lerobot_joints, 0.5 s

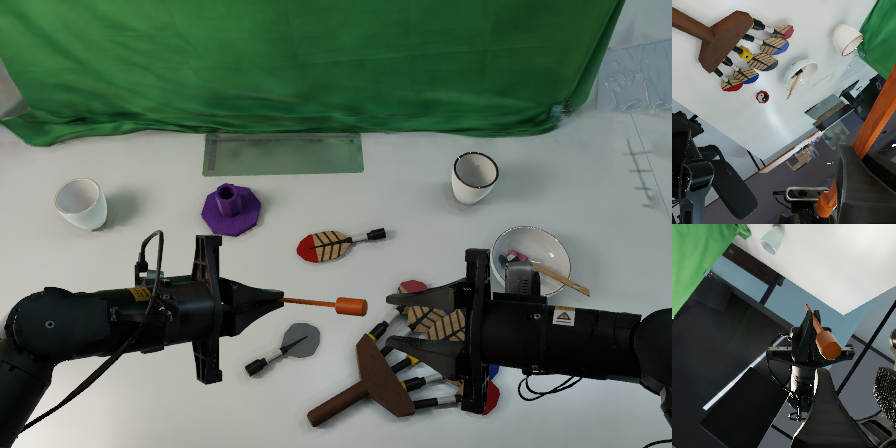R joints 15 61 -53 61 53 65, 202 -58 327, 26 89 -37, -83 1 -56, 34. L joints -19 65 -55 -51 51 -69, 245 76 278, 35 -78 -52, 83 -1 56, 3. Camera 12 15 824, 51 -2 -86, -1 -100 2
{"right_j1.pos": 15.0, "right_j2.pos": 60.6, "right_j3.pos": -53.2, "right_j4.pos": 61.4, "right_j5.pos": 52.6, "right_j6.pos": 64.8, "right_grip.pos": 34, "left_j1.pos": -18.9, "left_j2.pos": 65.4, "left_j3.pos": -55.2, "left_j4.pos": -50.9, "left_j5.pos": 51.5, "left_j6.pos": -69.2, "left_grip.pos": 3}

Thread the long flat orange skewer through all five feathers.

{"right_j1.pos": 15.0, "right_j2.pos": 60.6, "right_j3.pos": -53.2, "right_j4.pos": 61.4, "right_j5.pos": 52.6, "right_j6.pos": 64.8, "right_grip.pos": 35, "left_j1.pos": -19.3, "left_j2.pos": 64.6, "left_j3.pos": -54.7, "left_j4.pos": -51.0, "left_j5.pos": 51.9, "left_j6.pos": -69.5, "left_grip.pos": 0}
